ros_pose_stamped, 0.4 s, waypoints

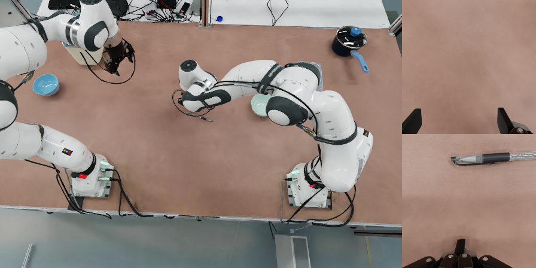R 356 63 21, -1 0 -100, 2 -100 -1, 0. L 421 366 258, 0 0 -100, 84 -54 0, 89. Camera -249 -24 1133, 38 2 -93, 5 -100 0
right_pose: {position: {x: 0.3562, y: 0.0630, z: 0.0208}, orientation: {x: -1.000, y: -0.010, z: 0.007, w: 0.003}}
right_gripper: {position: 0.0004}
left_pose: {position: {x: 0.4213, y: 0.3657, z: 0.2582}, orientation: {x: -0.878, y: -0.480, z: -0.001, w: 0.001}}
left_gripper: {position: 0.0888}

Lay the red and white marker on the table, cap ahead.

right_pose: {position: {x: 0.3624, y: 0.0590, z: 0.0288}, orientation: {x: -0.921, y: 0.389, z: 0.001, w: -0.001}}
right_gripper: {position: 0.0000}
left_pose: {position: {x: 0.4213, y: 0.3657, z: 0.2580}, orientation: {x: -0.878, y: -0.480, z: -0.001, w: 0.001}}
